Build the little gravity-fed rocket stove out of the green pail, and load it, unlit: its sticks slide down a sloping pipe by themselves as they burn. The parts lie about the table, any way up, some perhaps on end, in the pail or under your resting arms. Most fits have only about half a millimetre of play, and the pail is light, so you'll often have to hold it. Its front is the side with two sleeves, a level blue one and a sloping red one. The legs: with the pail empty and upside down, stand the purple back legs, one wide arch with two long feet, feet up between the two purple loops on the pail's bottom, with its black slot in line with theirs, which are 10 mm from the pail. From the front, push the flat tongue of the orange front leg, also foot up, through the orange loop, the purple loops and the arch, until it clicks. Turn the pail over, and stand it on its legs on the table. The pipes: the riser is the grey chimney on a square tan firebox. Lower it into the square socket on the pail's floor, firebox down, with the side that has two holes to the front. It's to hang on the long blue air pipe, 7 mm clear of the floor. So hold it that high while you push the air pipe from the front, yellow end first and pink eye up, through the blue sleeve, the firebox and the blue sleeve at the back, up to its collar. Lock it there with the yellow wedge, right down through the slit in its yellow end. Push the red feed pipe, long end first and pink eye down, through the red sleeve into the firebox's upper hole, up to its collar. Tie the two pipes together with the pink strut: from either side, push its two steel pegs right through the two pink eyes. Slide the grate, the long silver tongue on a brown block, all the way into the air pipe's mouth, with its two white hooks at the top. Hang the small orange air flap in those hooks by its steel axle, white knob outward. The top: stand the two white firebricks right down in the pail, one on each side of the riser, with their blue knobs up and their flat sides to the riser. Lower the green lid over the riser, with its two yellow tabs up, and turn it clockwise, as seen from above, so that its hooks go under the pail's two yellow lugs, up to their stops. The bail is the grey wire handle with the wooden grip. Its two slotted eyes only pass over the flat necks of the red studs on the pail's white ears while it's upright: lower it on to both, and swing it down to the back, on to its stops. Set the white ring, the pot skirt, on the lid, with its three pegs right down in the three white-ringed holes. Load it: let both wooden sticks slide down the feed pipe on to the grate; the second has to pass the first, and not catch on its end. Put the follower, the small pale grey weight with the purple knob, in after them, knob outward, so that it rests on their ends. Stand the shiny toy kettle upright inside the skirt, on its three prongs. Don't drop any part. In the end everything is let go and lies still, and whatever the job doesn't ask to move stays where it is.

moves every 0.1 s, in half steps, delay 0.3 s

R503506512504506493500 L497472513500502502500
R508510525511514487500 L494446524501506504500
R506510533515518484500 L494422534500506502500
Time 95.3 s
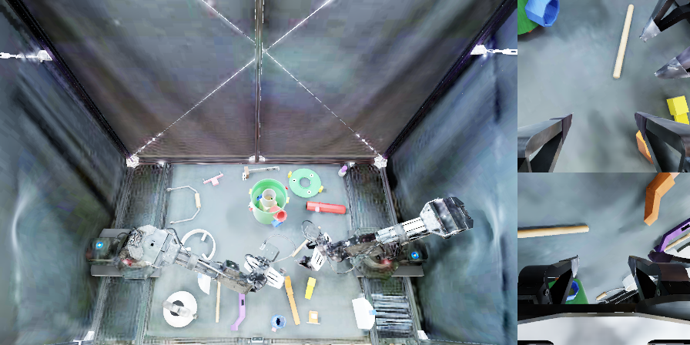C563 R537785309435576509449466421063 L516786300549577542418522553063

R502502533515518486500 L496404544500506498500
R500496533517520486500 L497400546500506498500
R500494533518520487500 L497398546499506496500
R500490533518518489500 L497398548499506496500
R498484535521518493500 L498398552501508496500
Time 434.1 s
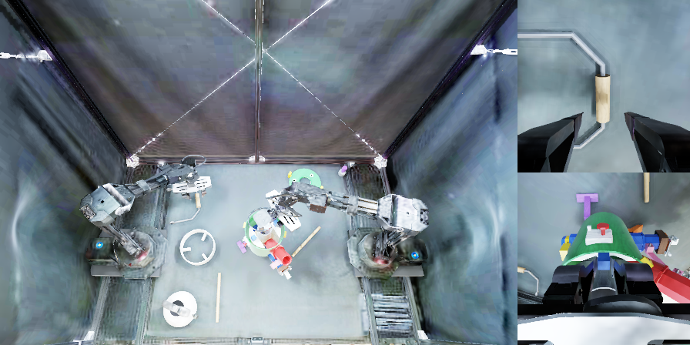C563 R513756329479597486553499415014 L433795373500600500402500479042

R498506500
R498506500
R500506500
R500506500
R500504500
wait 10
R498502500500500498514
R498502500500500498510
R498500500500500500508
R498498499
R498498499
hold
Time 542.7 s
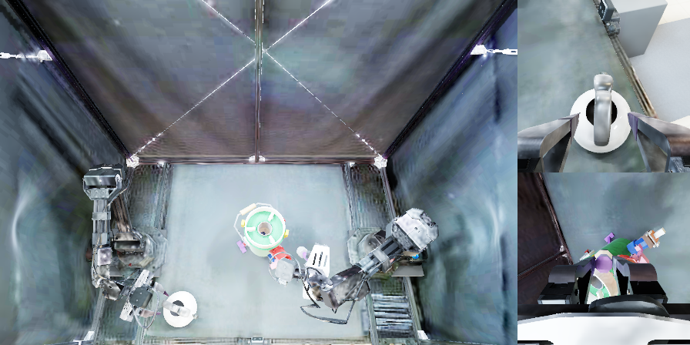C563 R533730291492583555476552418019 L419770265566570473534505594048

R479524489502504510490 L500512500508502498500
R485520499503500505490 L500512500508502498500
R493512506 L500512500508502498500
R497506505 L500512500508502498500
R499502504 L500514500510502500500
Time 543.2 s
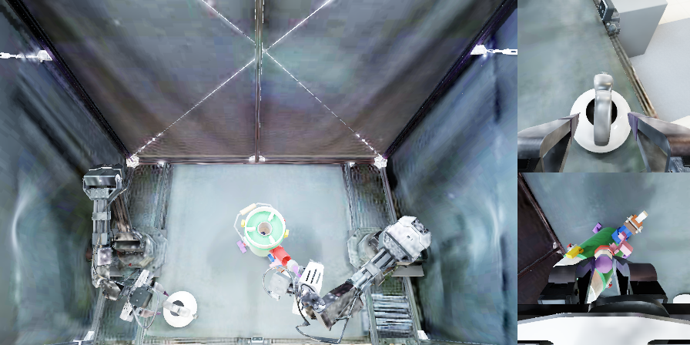C563 R527736286487582555468549419019 L419770265566570473534505594048

R499500504 L500514500510502500500
R499500504 L500512500508502498500
R499500504 L500510500508502498500
R499500504 L500512500510502498500
L500512500510502498500
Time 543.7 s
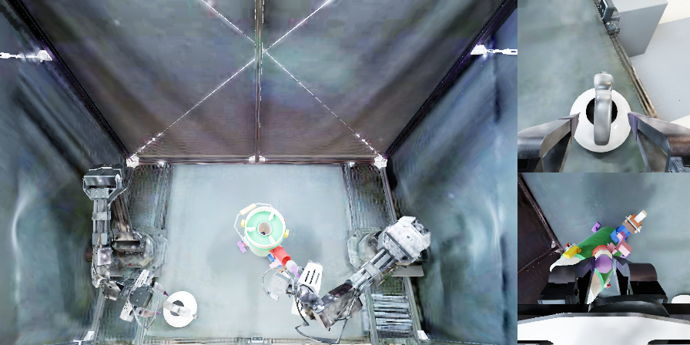C563 R527737286487582556469550419019 L419770265566570473533505594048

L500512500508502498500
L500512498508504498500
L500512498508504498500
L500512500508502498500
L500512500510502498500
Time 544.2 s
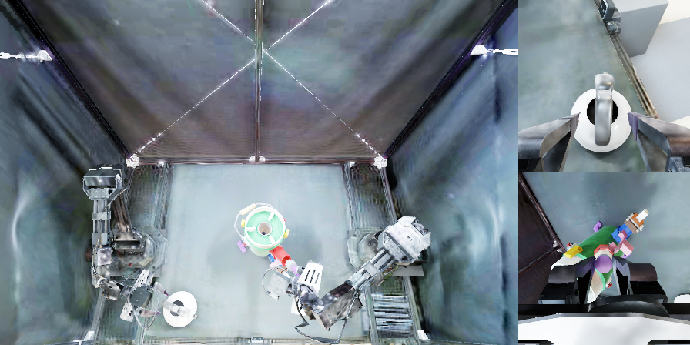C563 R527737287486581557468551420019 L419770265566570473533505594048

L500512500510502498500
R499504502 L500512500508502498500
R495506505 L500512498508502498500
R494508508498500500490 L500512498508504498500
R491510513496500499490 L500512498508504498500
R493510512 L500512500508502498500
R496504507 L500512500508502498500
L500512500510502498500
L500512500510502498500
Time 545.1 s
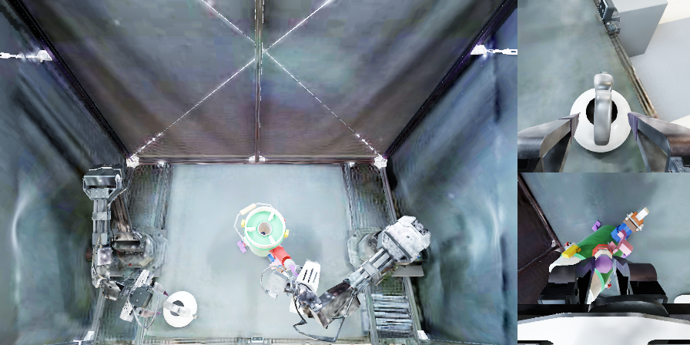C563 R526739288486582556468550420019 L419770265566570473533505594048

L500512500508502498500
L500512498508502498500
L500512500508502498500
L500512500508502498500
L500512500510504498500
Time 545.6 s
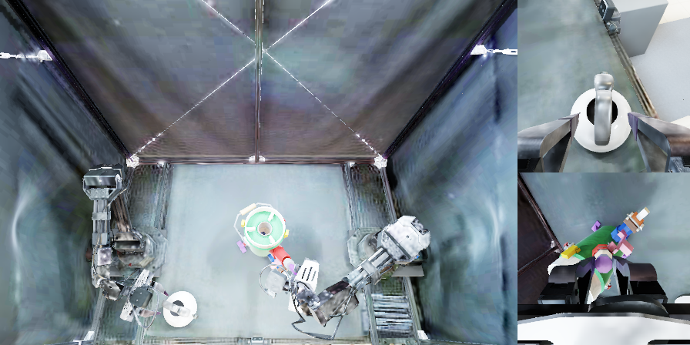C563 R525740288487582556468550419019 L419770265566570473533505594048

L500512500510504498500
L500512500508502498500
L500512500508502498500
L500512500508502498500
L500512500508502498500
L500512500508502498500
R499500502 L500512500510504498500
L500512500510504498500
R498504507 L500512500508502498500
R496510509 L500512500508502498500
R493514512 L500512500508502498500
R491518515 L500512500508502498500
R491518515 L500512500508502498500
R492518516 L500512500508502498500
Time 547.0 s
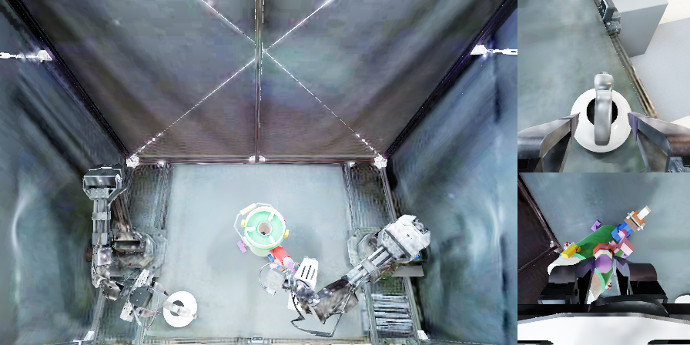C563 R525740290486582555468549419019 L419770265566570473533505594048

R493516514 L500512500510504498500
R497510511 L500512500510504498500
R496510509 L500510500508502498500
R494512510 L500510500506502499500
R493514512 L500510498506502499500
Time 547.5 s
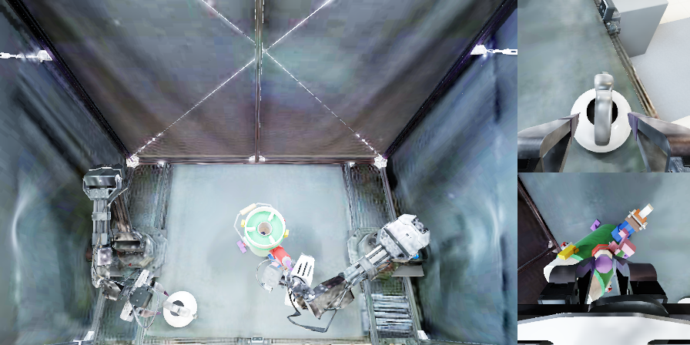C563 R523743292486582555468549419019 L419770265566570473533505594048

R496510509 L500510500506502499500
R498506507 L500510500506502499500
R499504504 L498510500506502499500
R499504504 L500508500506502499500
R499504504 L500508500506502499500
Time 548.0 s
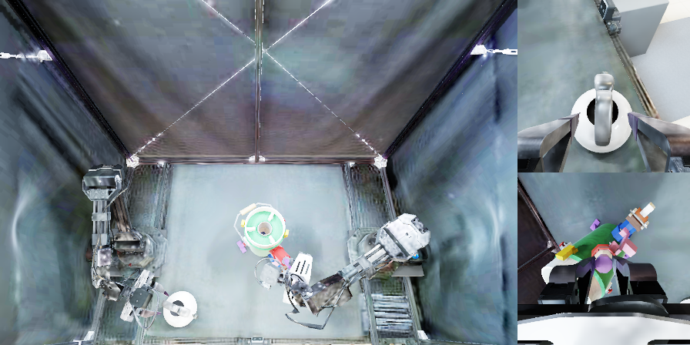C563 R522745293486582555468549419019 L419770265566570473534504594048

R501504504 L500508498506502499500
R501504504 L500508500506502499500
L500510500506502499500
L500508498506502499500
L500508500506502499500
L500510500506502501500
L500508500506502501500
L500510502506502499500
L500508502506500499500
L500508500
L500508500
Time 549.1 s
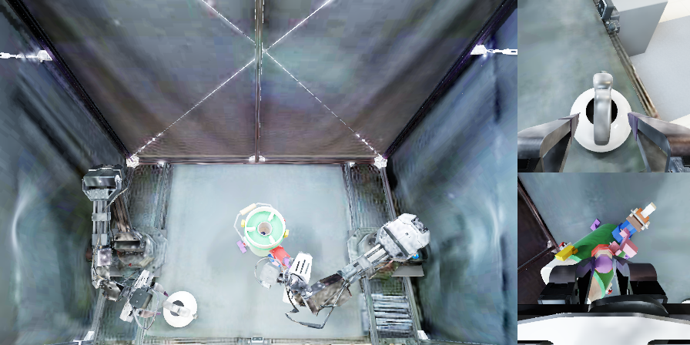C563 R522745294486582555468549419019 L419770265566570473534504594048

L500508500
L500508500
L500508500
L500508500
R498498500500500502519 L500508500
R500500498500500502519 L500506500
R500500498500500500516
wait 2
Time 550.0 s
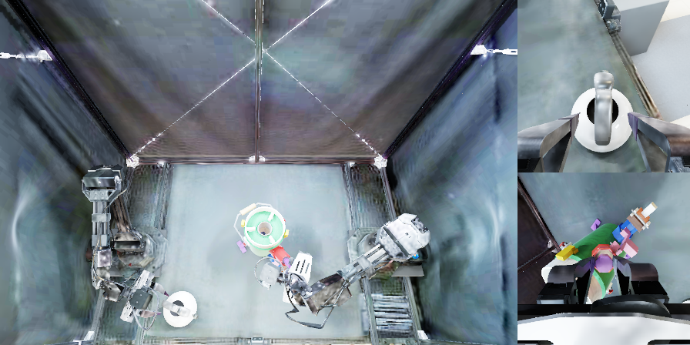C563 R522745294486582556468550419028 L419771265566570474534502594048

R501502494
R501502494
R501500496 L511514495
R501500496 L522526490502500500500
R501500496 L529532491
R501500496 L520520497
R501500496 L516516498502500500500
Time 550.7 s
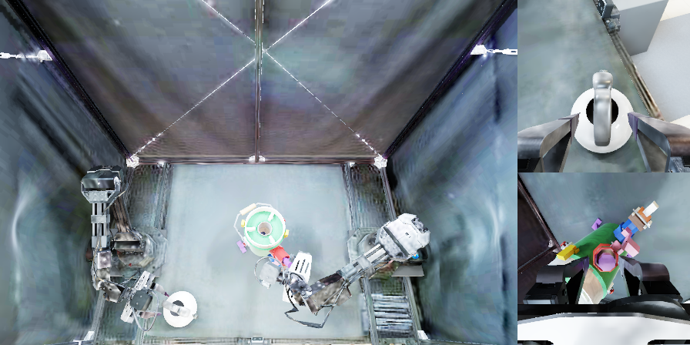C563 R522745294486582556468550419037 L420773264566571474536501593048

R501500496 L516516498
R501500496 L518516498
R501500496 L516514498
R501500496 L514514499
R501500496 L514512499
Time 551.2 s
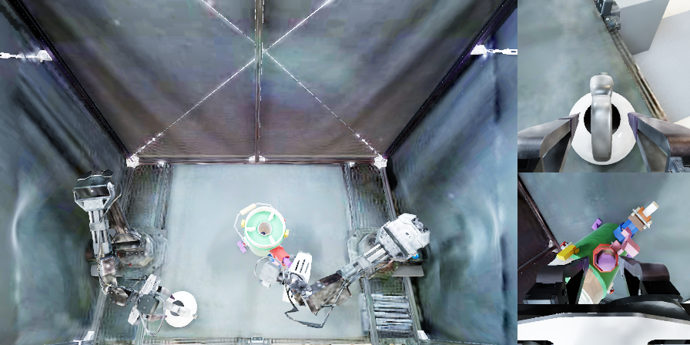C563 R522745294486582556468550419037 L424777262566571475536499593048

R499500496 L514512499500498500500
L511508501
L507506502
L505502503
L503500503
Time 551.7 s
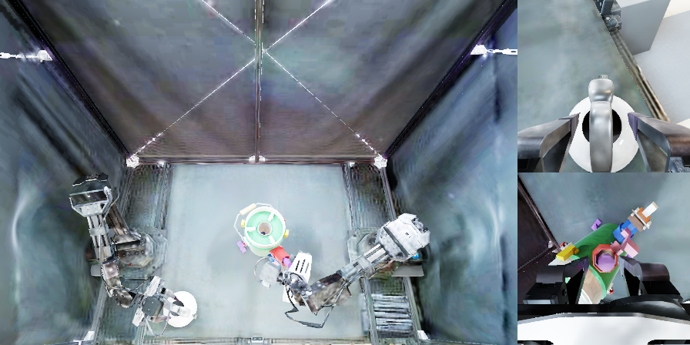C563 R522745294486582556468549419037 L426780261566571475536499593048

L503502503
hold
L503500503
L503500503
L503500503
L503500503
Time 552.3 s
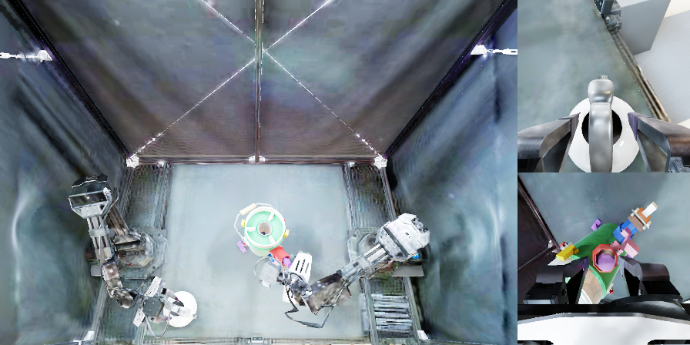C563 R522745294486582555468549419037 L427780261566571475536499593048

L503500503
L503500503
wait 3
L500496502
L499490502494500501500
L498490500
L500494500
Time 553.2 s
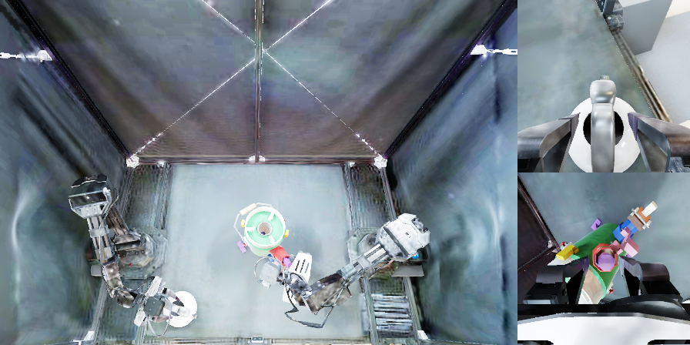C563 R522745294486582555468549419037 L427780262566571476535499594048

hold
hold
hold
L500500500502500500460
L500498500500500500460
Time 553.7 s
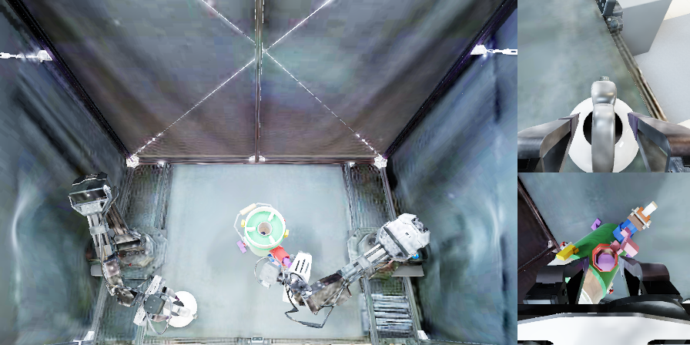C563 R522745294486582555468549419037 L427779262566571474534502594048

L500500500500500500466
L500498498500500498480
L500498498500500498480
L500498498501502498480
hold
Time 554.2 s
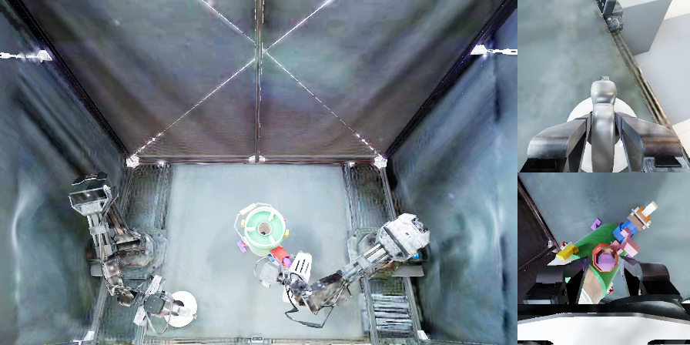C563 R522745294486582555468549419037 L427779262566571475535502594021

hold
R503486489
R505470478
R521452458494498499500
R536444444485496498500
R567452436466492494500
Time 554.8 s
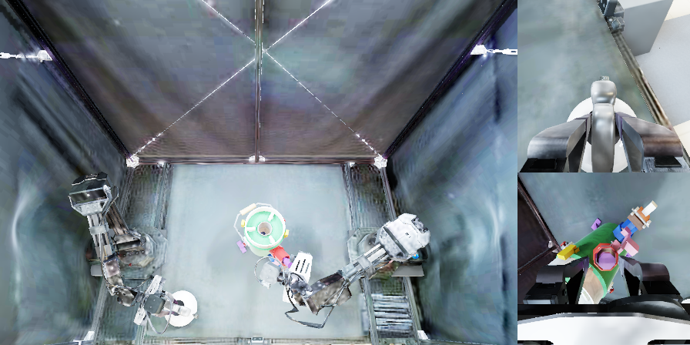C563 R522742293486582555467549419037 L427779262566570475534501594021

R592458438449490492500
R605466439438490491500 L500478500
R609476442437490489500 L500454502
R589484451448492490500 L515414509496492501490
R569490462461494493500 L529386516494486499490
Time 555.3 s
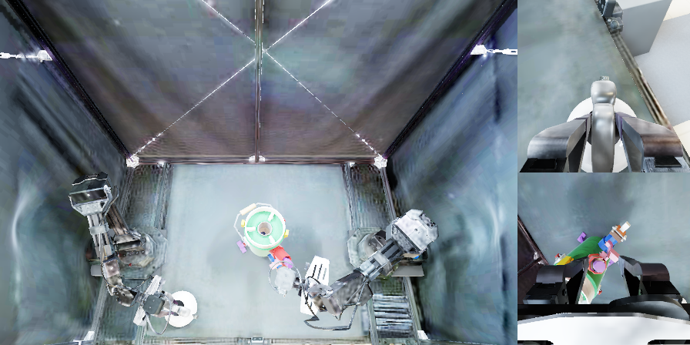C563 R534733282488593535471530409037 L427779262566570475535500594021

R554496470469494493500 L546376530492478500490
R549498472473494492500 L555376538492474500490
R536500479480496493500 L560376543494474499490
R525502486484498496500 L560378543493474498490
R513506493493498496500 L563380546493474498490
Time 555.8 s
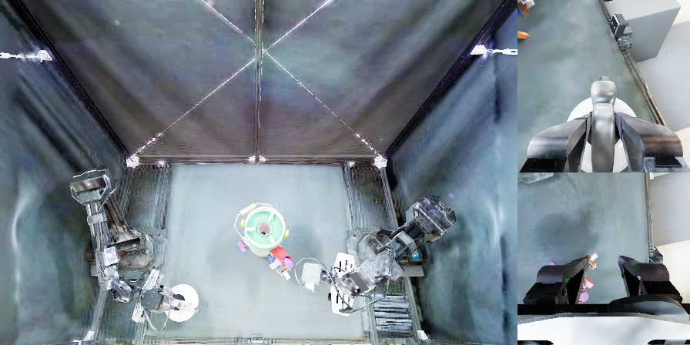C563 R552728272492600499478497403037 L433759267568570482528498596021

R505508497 L565380546493474498490
R501510498 L568384551493472498490
R500510498 L568388551493472498490
R500510498 L571390555495472497490
R500510500 L575394556495472497490
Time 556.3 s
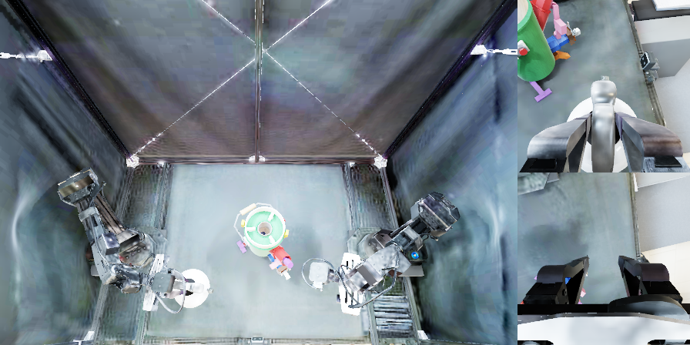C563 R556728271493599492479491403037 L446736278571570495509498600021

R500510500 L578398559495472497490
R500510500 L583402562495472497490
R500508498 L587408567495470497490
R500508498 L588414571495470497490
R500508498 L592426574495470497490
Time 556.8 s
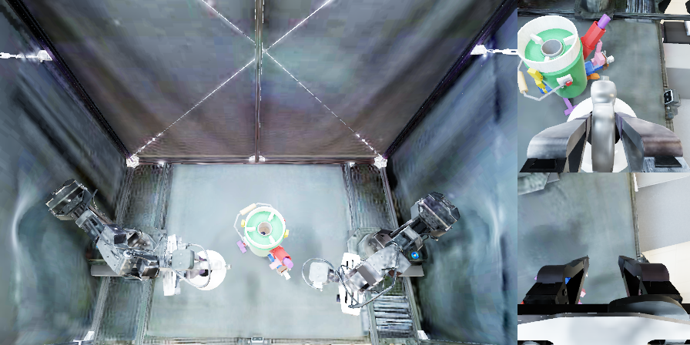C563 R556728271493599492479491403037 L463717290570571509489498599021

R498508499 L595434576495470495490
R498508499 L598446579495470495490
R498508499 L601456582497472495490
R498508499 L599472583496474493490
R498508499 L597484583496474493490
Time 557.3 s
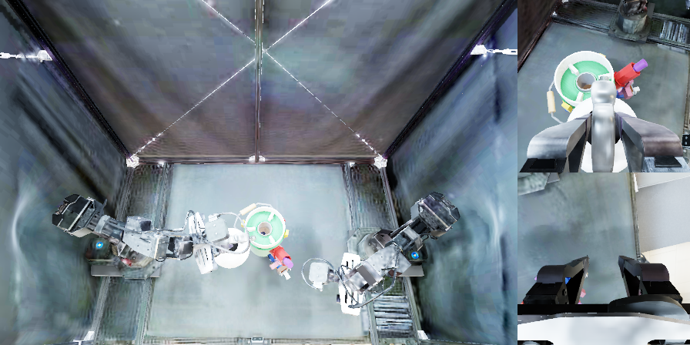C563 R556728271493599492479491403037 L481706304566572523468499595021

R500508500 L576492568498480492490
R500506498 L556496550498486492490
L538494536498490490490
L529494528498492490490
L517492520500494490490
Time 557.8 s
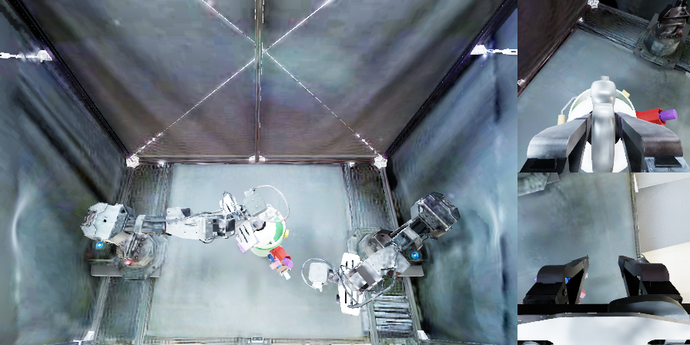C563 R556728271493599492479491403037 L501707320559573534451499587021

L508492515500496490490
L502488510500498490490
L498484509498500492490
L494478510498500492490
L494474510498498492490
